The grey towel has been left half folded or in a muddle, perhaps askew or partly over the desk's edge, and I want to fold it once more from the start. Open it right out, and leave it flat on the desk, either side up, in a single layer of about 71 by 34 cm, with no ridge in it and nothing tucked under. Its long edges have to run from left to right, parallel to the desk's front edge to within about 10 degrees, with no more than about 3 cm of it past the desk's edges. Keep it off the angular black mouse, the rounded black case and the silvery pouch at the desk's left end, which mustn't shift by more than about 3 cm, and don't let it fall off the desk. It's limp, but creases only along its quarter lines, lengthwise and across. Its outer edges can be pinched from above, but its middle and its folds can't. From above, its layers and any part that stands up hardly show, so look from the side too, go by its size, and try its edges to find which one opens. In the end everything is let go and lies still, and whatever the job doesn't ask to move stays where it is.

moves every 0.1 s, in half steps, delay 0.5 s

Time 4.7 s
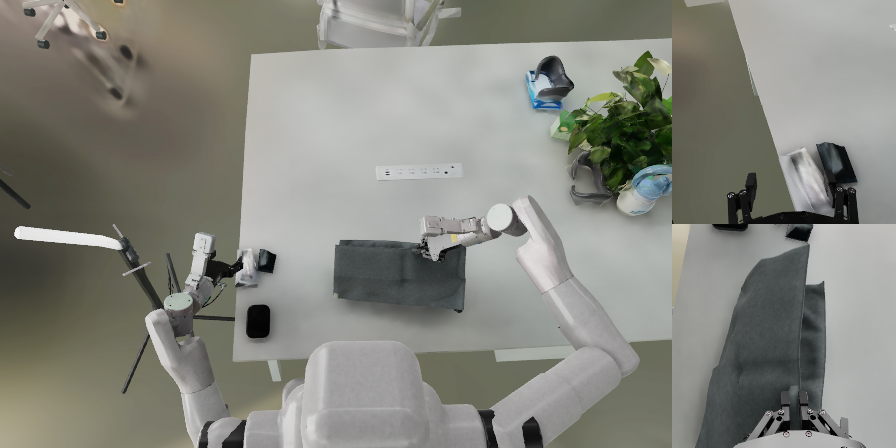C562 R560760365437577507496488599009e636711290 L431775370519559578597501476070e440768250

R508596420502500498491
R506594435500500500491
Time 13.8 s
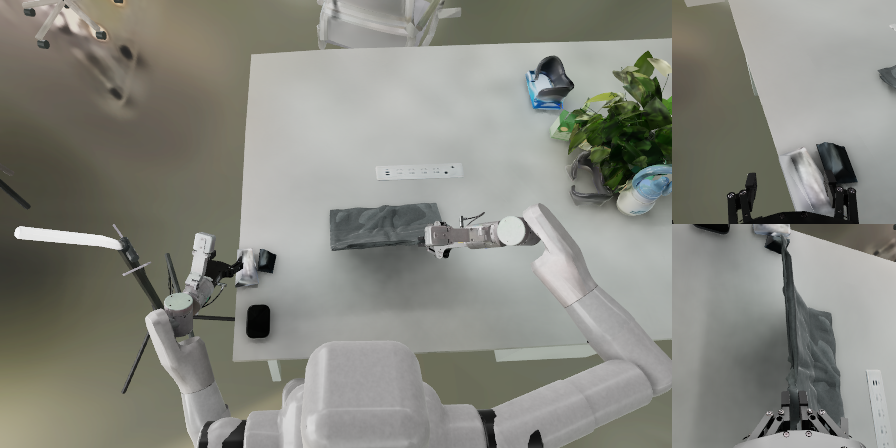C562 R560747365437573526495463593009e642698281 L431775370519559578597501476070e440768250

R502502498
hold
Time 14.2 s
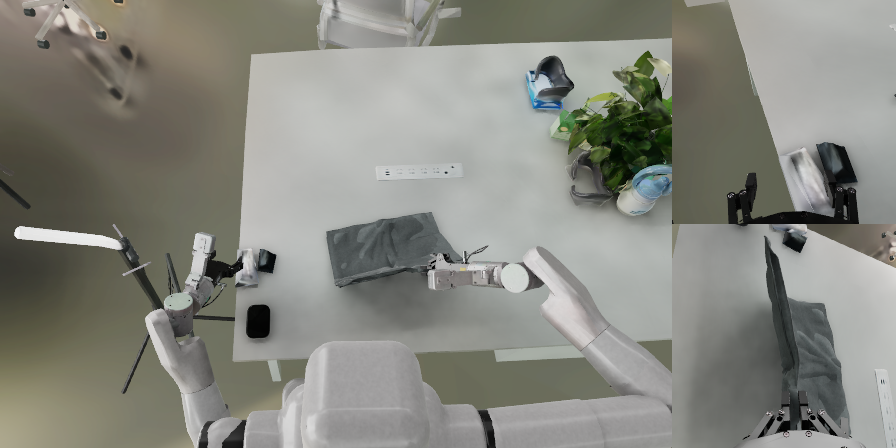C562 R561754351437571531495456590009e646695266 L431775370519559578597501476070e440768250

hold
hold
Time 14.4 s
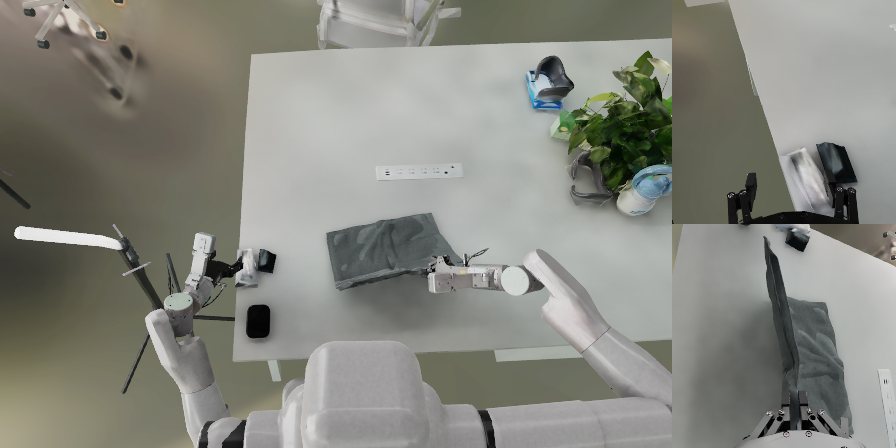C562 R561755351437571531495456590009e646694265 L431775370519559578597501476070e440768250

hold
hold
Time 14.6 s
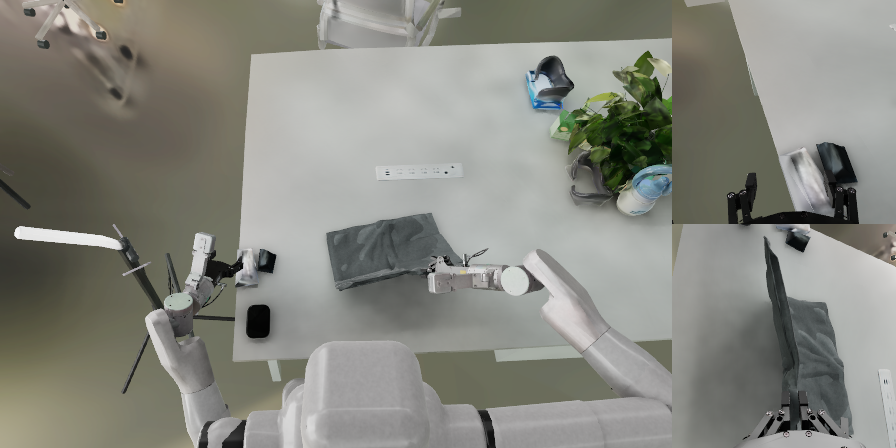C562 R561755350437571531495456590009e646694265 L431775370519559578597501476070e440768250

R503524477
R507548455498500500492
R510576432492500501492
R511588426492500501492
R510596430488498499492
R509596439484498500492
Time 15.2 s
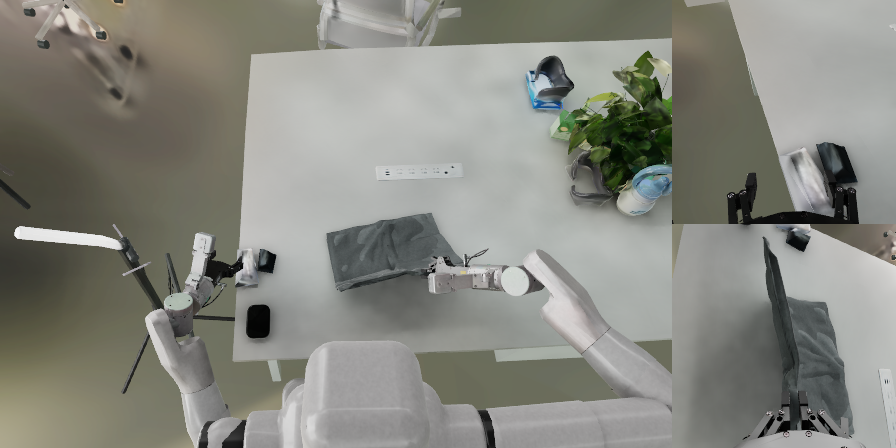C562 R561756350437571532495456590009e646694264 L431775370519559578597501476070e440768250

R505592455486498500492
R502588464486498500492
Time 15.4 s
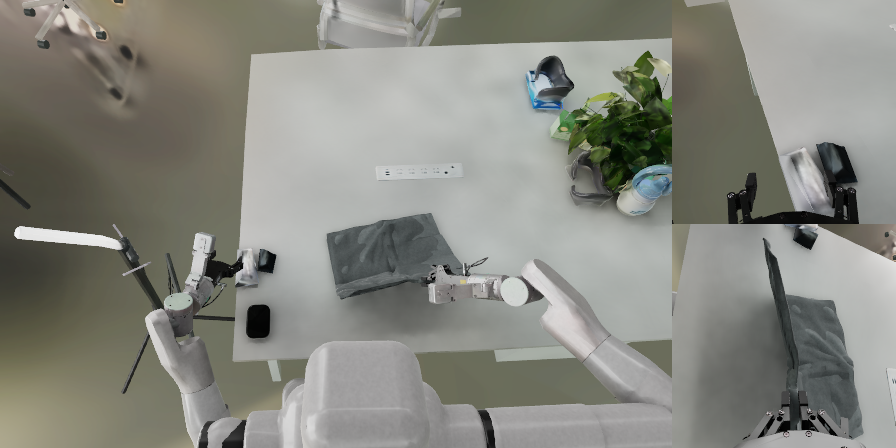C562 R562761345437571531495456590009e646693261 L431775370519559578597501476070e440768250

R497578476486498500492
R498574484486500500492
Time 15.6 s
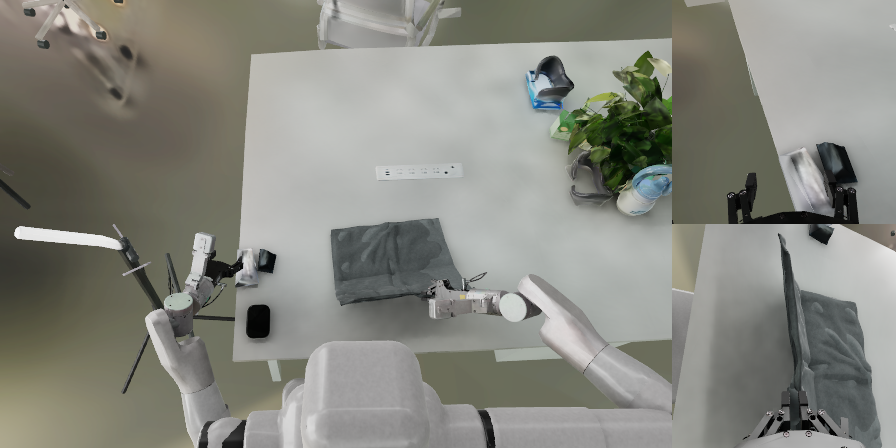C562 R563768340437571530495457590009e646692259 L431775370519559578597501476070e440768250

R499556490490500499492
R497540492492498499492
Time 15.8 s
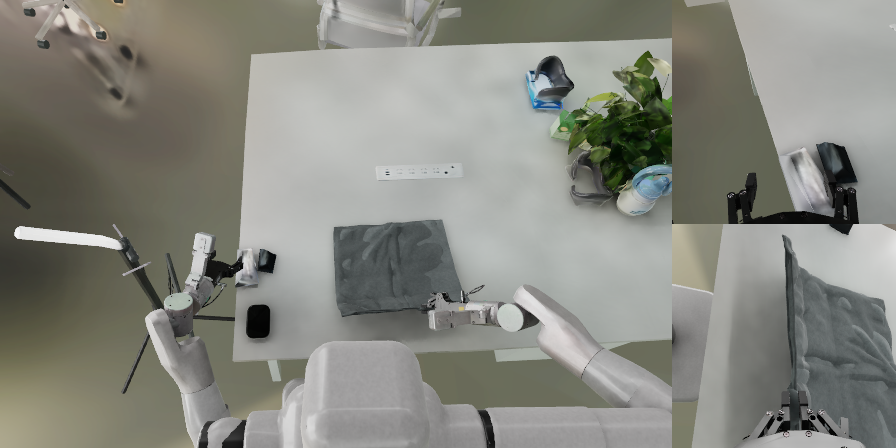C562 R564779333437573525494463593009e646693260 L431775370519559578597501476070e440768250

R498522496496498500516
R498514498498500500516
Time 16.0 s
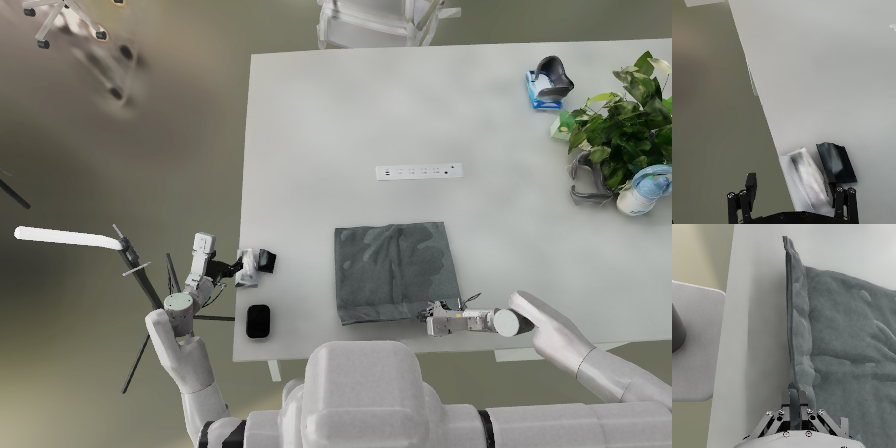C562 R564786330437574522493466594009e646694262 L431775370519559578597501476070e440768250

R498506498500500500513
R498504500
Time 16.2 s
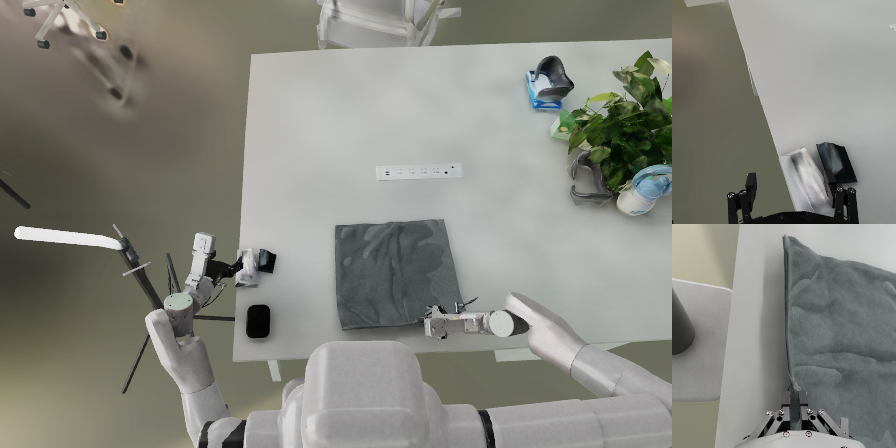C562 R564794328437576518493471596009e646698266 L431775370519559578597501476070e440768250

hold
hold
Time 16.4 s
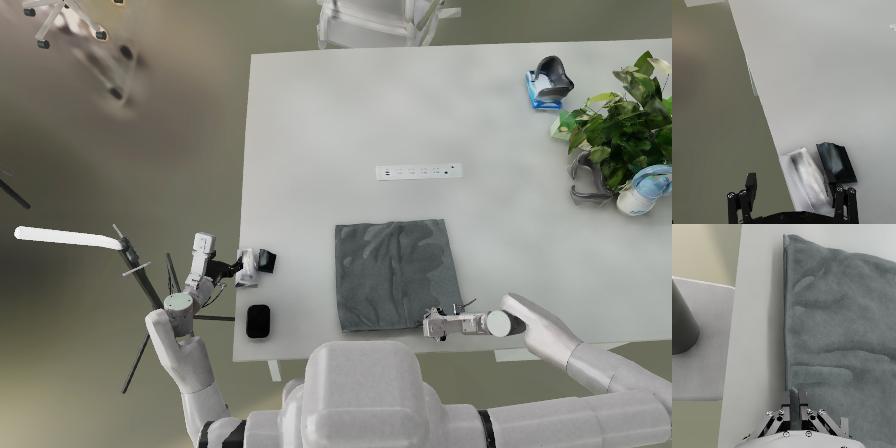C562 R564797328437576516493474596010e646699268 L431775370519559578597501476070e440768250

hold
hold
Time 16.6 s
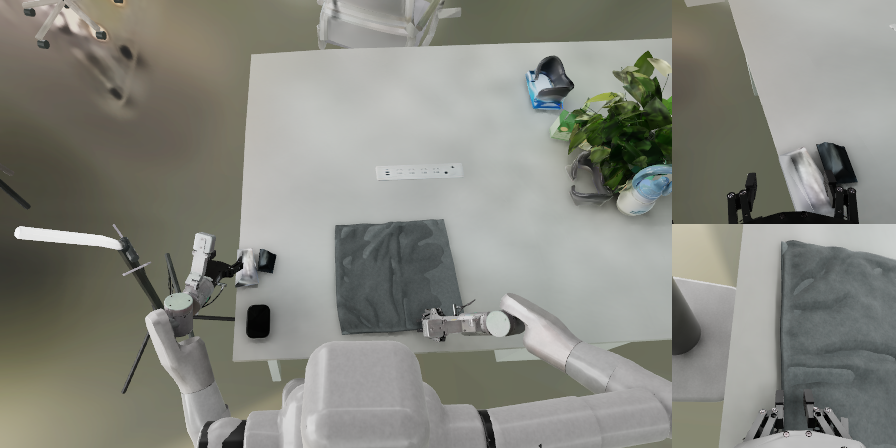C562 R564798328437576516493474596021e645700268 L431775370519559578597501476070e440768250

hold
hold
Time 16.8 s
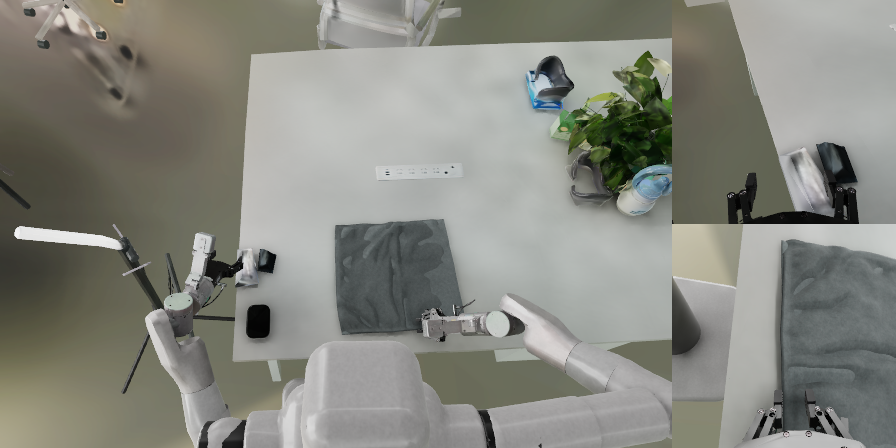C562 R564799328437576516493474596023e645700268 L431775370519559578597501476070e440768250

hold
hold
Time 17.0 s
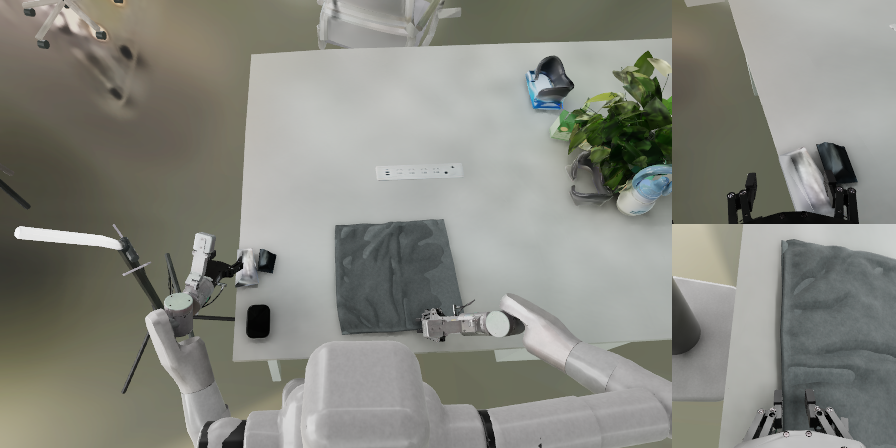C562 R564799328437576516493474596023e645700268 L431775370519559578597501476070e440768250

R498470496
R495442495
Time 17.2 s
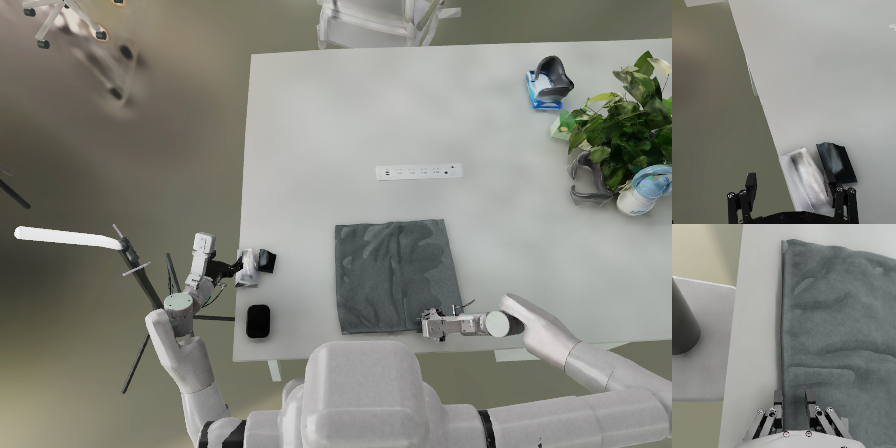C562 R564799328437576516493474596023e645700269 L431775370519559578597501476070e440768250

R487418506502500500506
R478410515502502500506
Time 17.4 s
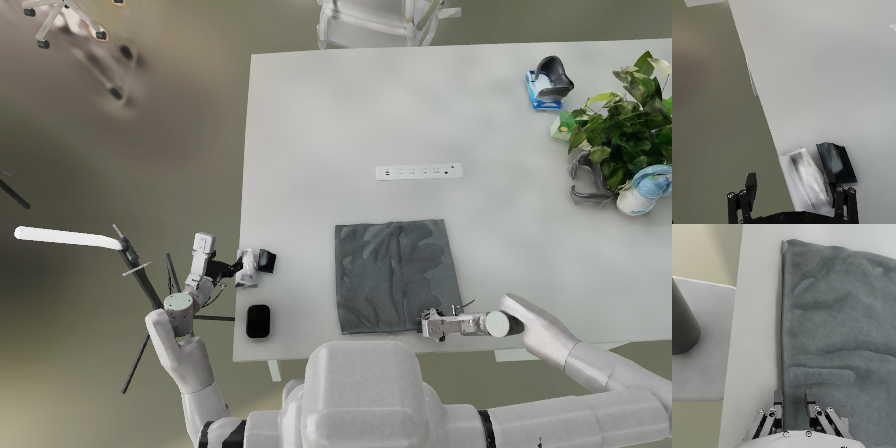C562 R564799328437576516493474596023e645700268 L431775370519559578597501476070e440768250

R484440514
R495478509
R502498502
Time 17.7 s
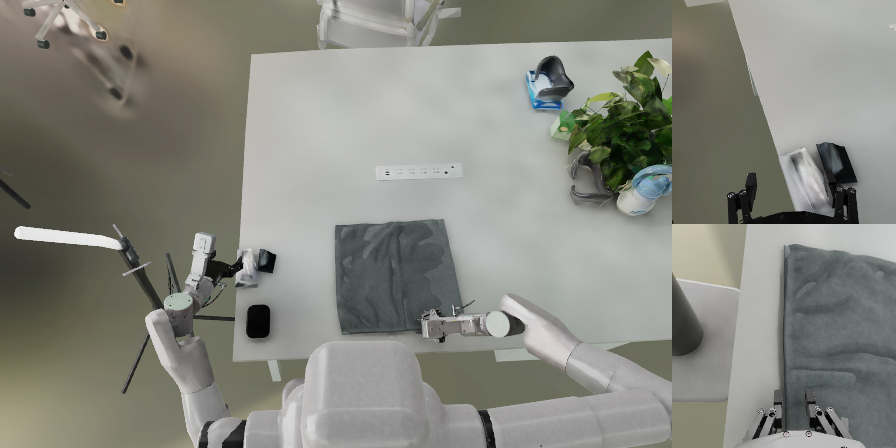C562 R564797327437576515492475596023e646699268 L431775370519559578597501476070e440768250

hold
hold
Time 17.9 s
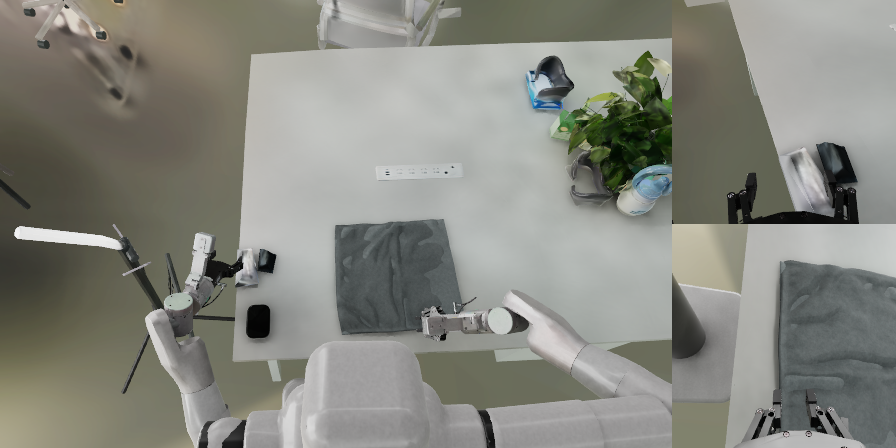C562 R562788327437576515493475597026e646696265 L431775370519559578597501476070e440768250

hold
R497496504500500502500e500502502
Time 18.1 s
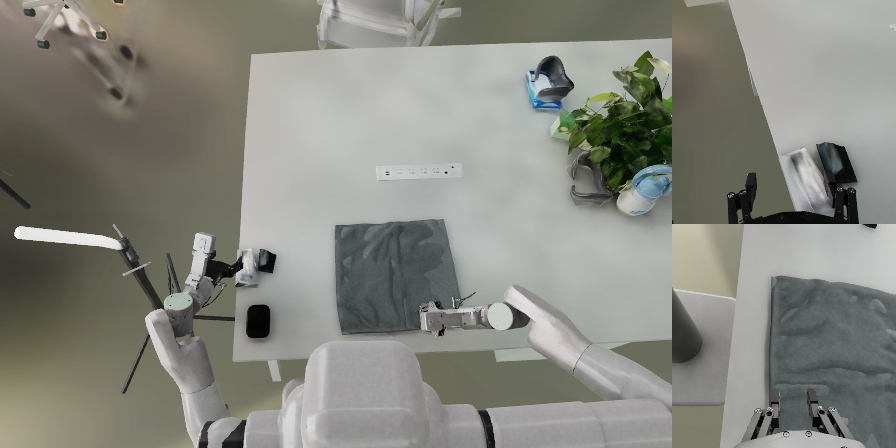C562 R560783328437576516493474596028e646695264 L431775370519559578597501476070e440768250

R482490514501502508500e499506510
R459484529502506516500e497514523
R437476544503512524500e494522535
R422468558504514530500e491528545
R412460567504518536500e487532556
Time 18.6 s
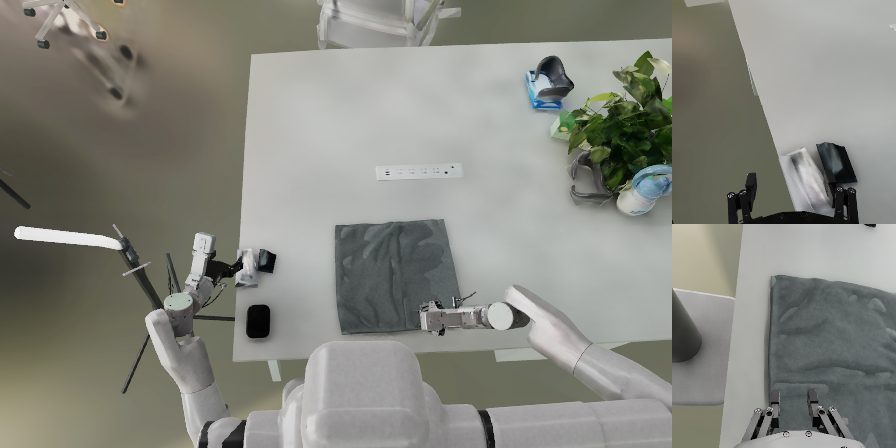C562 R560783328437576516493474596028e646695264 L431775370519559578597501476070e440768250

R407454578503522538500e480534565
R404450586499526540500e473536574
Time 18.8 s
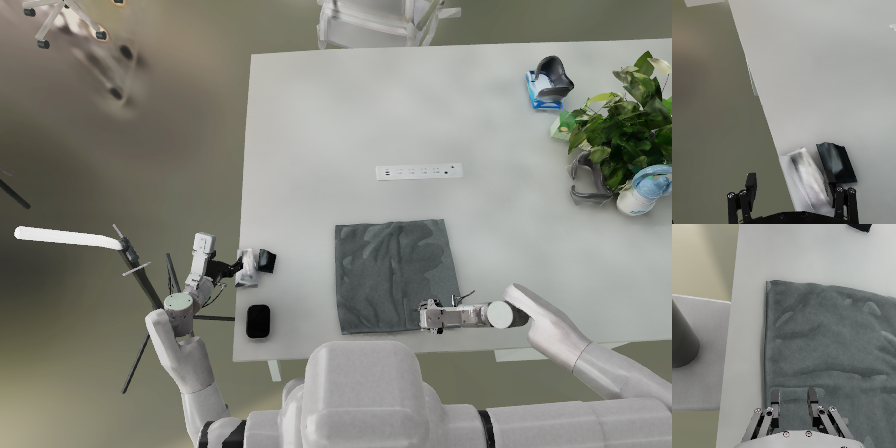C562 R558781330434573518496473596028e646696265 L431775370519559578597501476070e440768250

R405450594497530541500e466536581
R409456596494532537500e456534586
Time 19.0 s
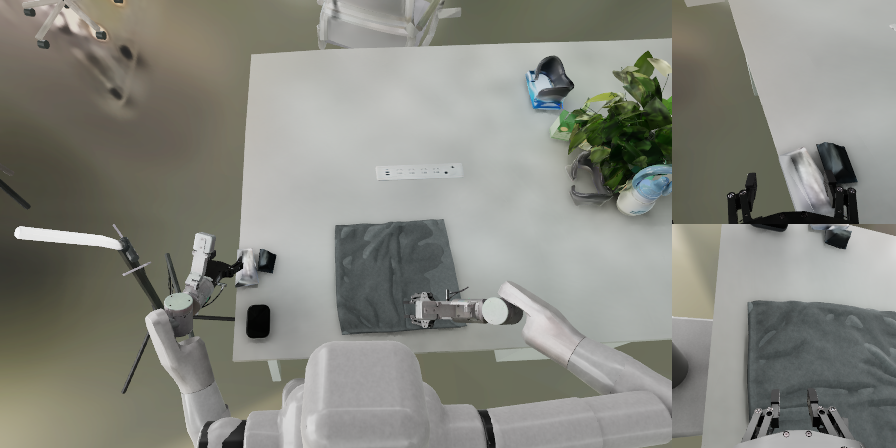C562 R551778335429567522504472596028e645698269 L431775370519559578597501476070e440768250

R413466597490536533500e448530589
R419476595488538532500e438526590
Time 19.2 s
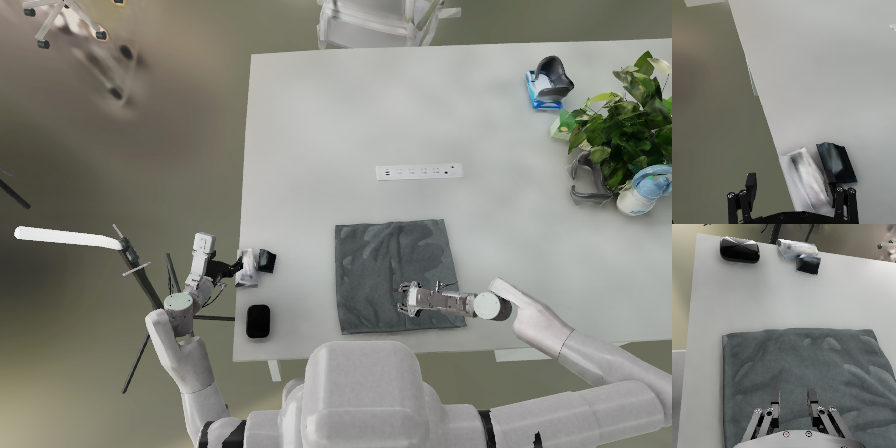C562 R542774343423556529516473595028e644702274 L431775370519559578597501476070e440768250

R426490588483538526500e430522589
R433508581480540519500e422516586
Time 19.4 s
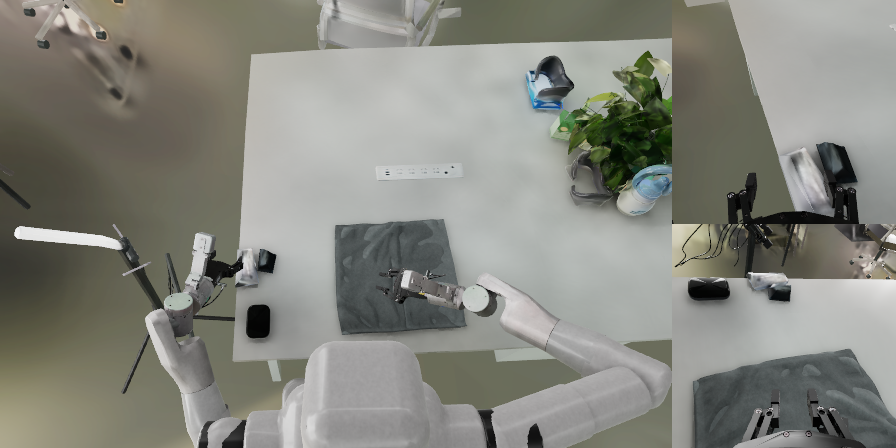C562 R533769353419544538531477592028e641705282 L431775370519559578597501476070e440768250

R438520570479540513500e415510583
R442534553477540507500e410504575
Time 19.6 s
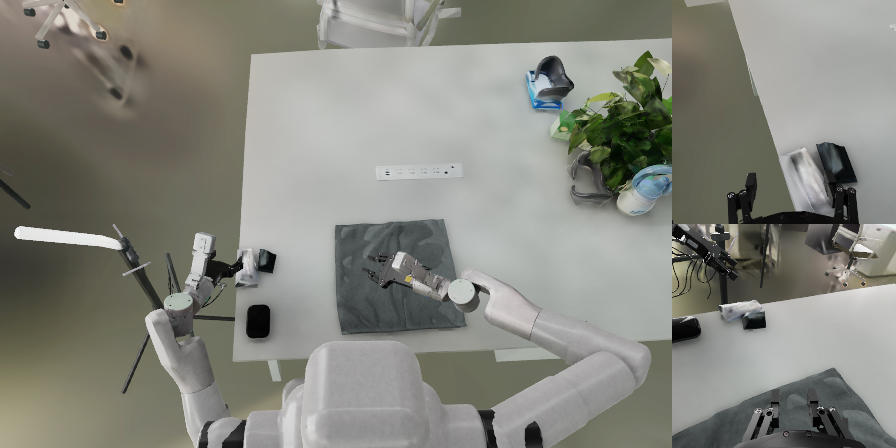C562 R525765364420535548546485587028e637708290 L431775370519559578597501476070e440768250

R451542540476538501500e408498568
R459548523475536495500e405494560
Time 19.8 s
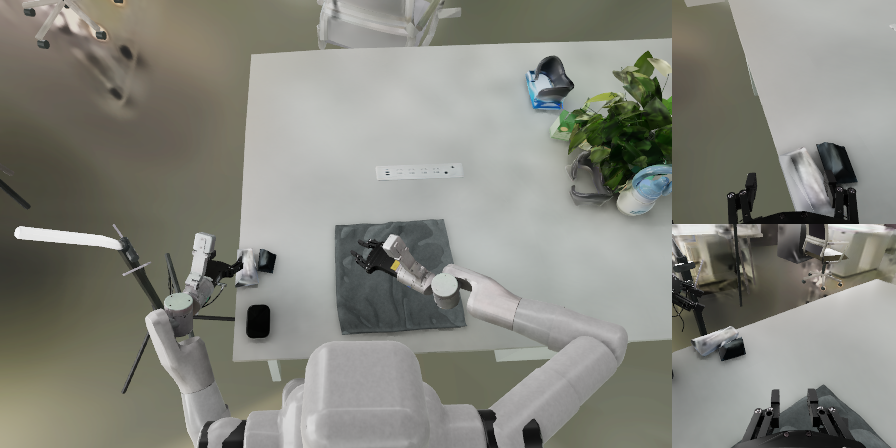C562 R519763374425530559561496579028e631711299 L431775370519559578597501476070e440768250

R469548510476536489500e406490552
R473546497480532486500e409488543
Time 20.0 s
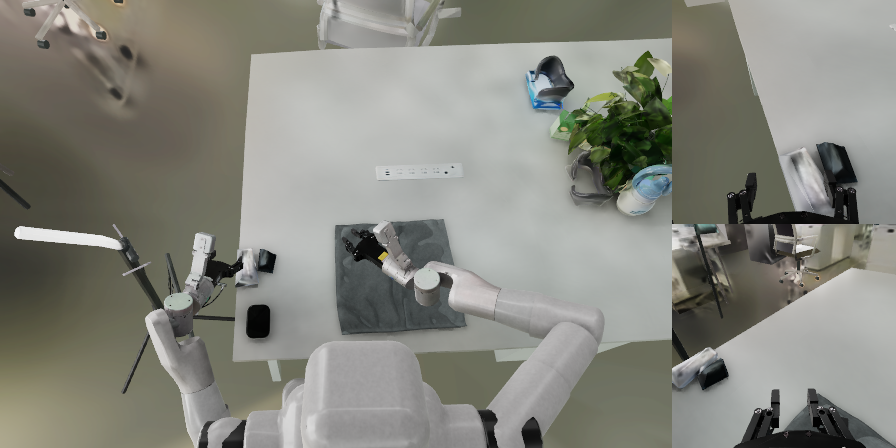C562 R514765383434531568573507568028e623712307 L431775370519559578597501476070e440768250

R480542486482530484500e412486535
R487536479484526482500e419486526
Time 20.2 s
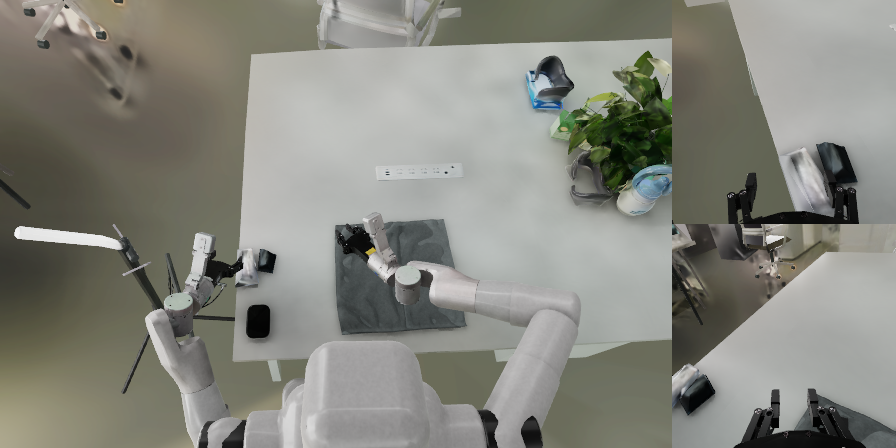C562 R510770388445537575583514554028e614713314 L431775370519559578597501476070e440768250

R491526477486522484500e428486519
R495520476488520483500e437486514
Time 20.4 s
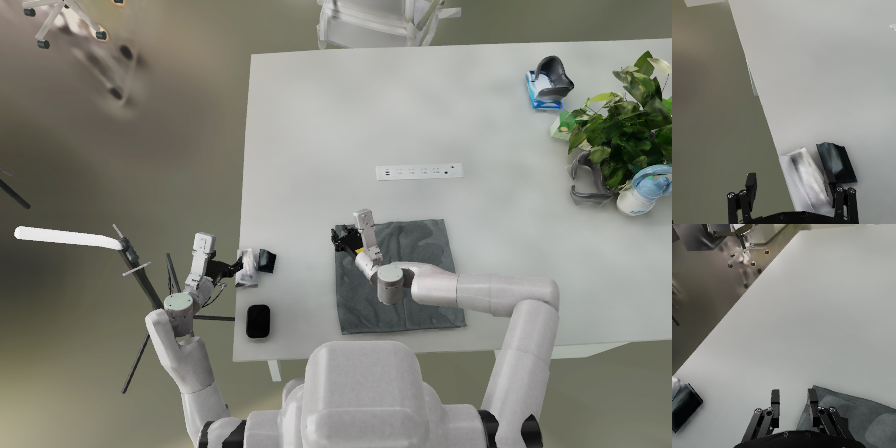C562 R508776391458546578590516539028e605712320 L431775370519559578597501476070e440768250

R497514478492516485500e449488510
R496508482495510491500e463492507
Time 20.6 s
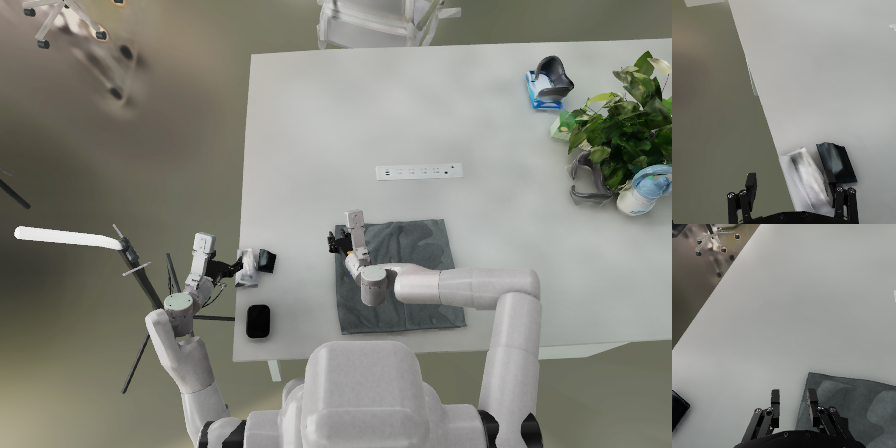C562 R507781390471554579596514526028e596711324 L431775370519559578597501476070e440768250

R499504490497504494500e480494502
Re492496501
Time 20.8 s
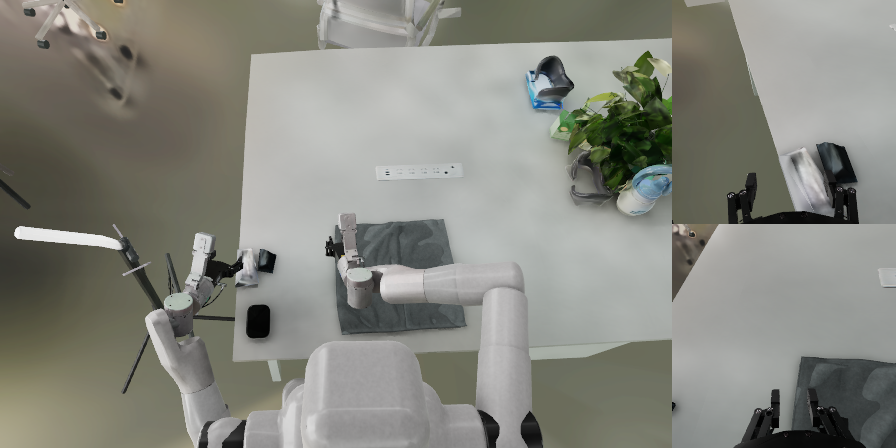C562 R507785388482561577598509516028e589709326 L431775370519559578597501476070e440768250

hold
hold
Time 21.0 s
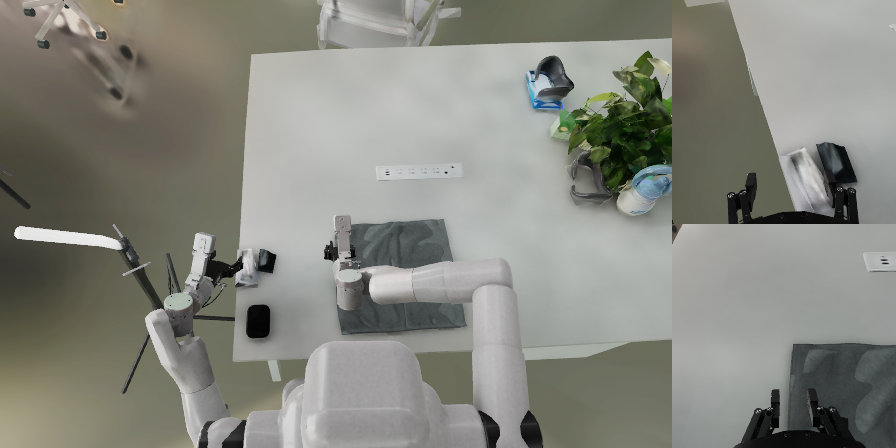C562 R507787385492565575600503508028e583708328 L431775370519559578597501476070e440768250

hold
hold
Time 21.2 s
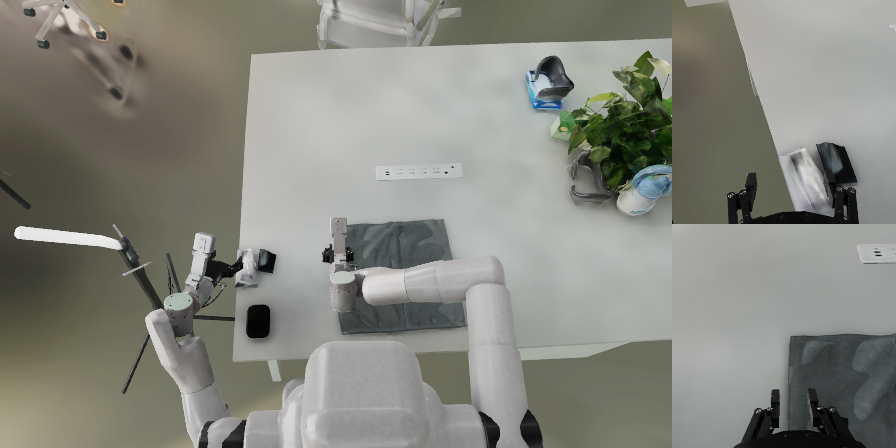C562 R507788383496567574600501505028e580708328 L431775370519559578597501476070e440768250

R503520494500504500500
R504538487500506500500
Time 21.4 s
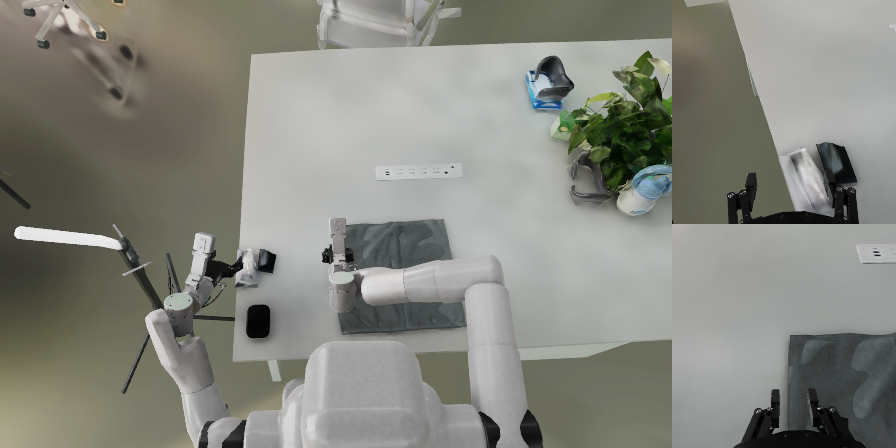C562 R507788383496567574600500505028e579707328 L431775370519559578597501476070e440768250

R504550481498504500500
R504548483498504500500
R503540490
R499532492e484508498
R498518496500500500471e488500501
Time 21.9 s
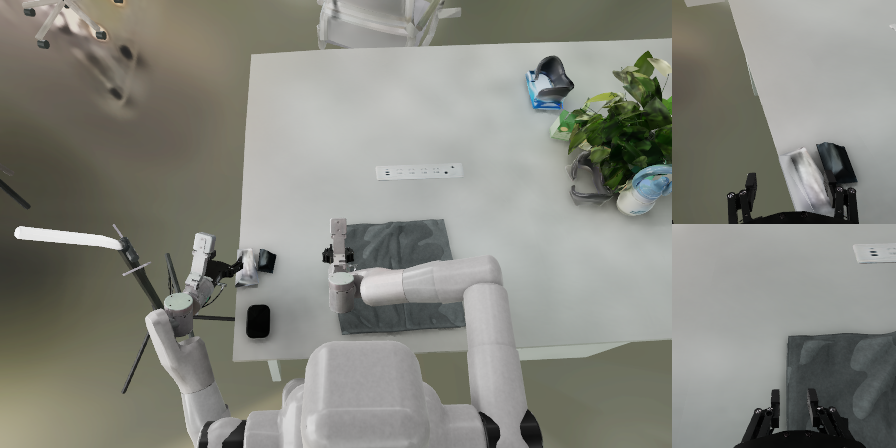C562 R507790383498566575600500503028e579708328 L431775370519559578597501476070e440768250

R496504500502498500471
R496498500500500500483
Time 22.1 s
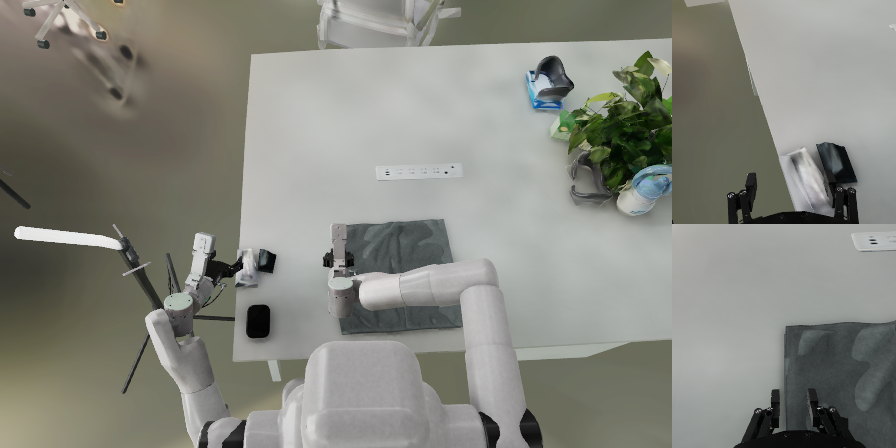C562 R508794382499567575600500501028e577711328 L431775370519559578597501476070e440768250

R500500500500500500492
R498500500500500500492
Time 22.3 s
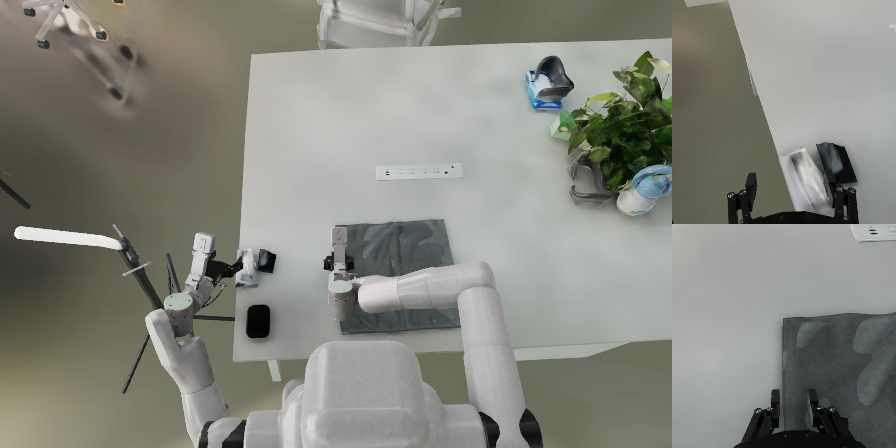C562 R508798381500567574600500500028e576713327 L431775370519559578597501476070e440768250

R498500500500500500492
hold
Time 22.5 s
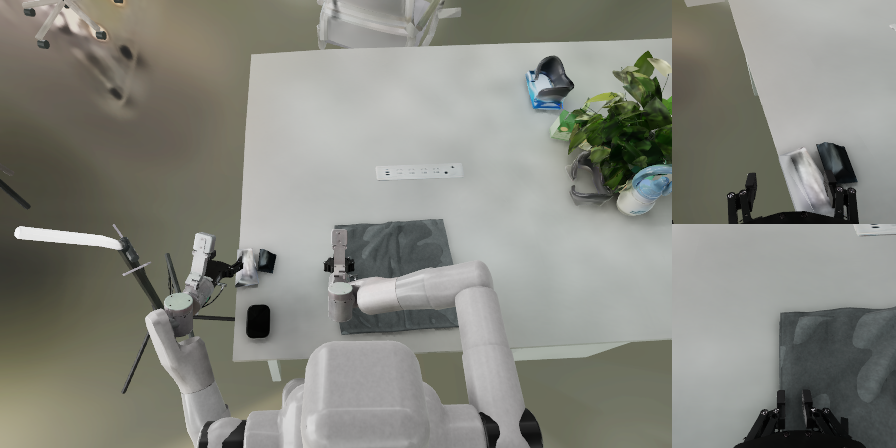C562 R508800381500567574600500500013e575713327 L431775370519559578597501476070e440768250

hold
hold
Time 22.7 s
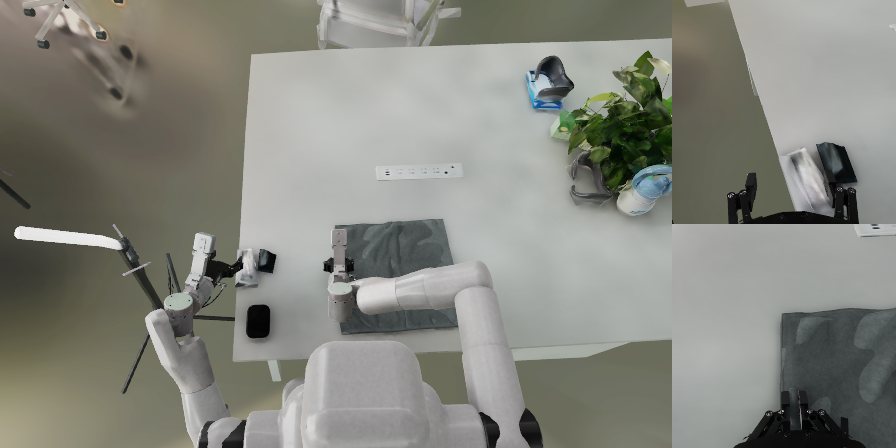C562 R508800381500567574600500500009e575713327 L431775370519559578597501476070e440768250

hold
hold
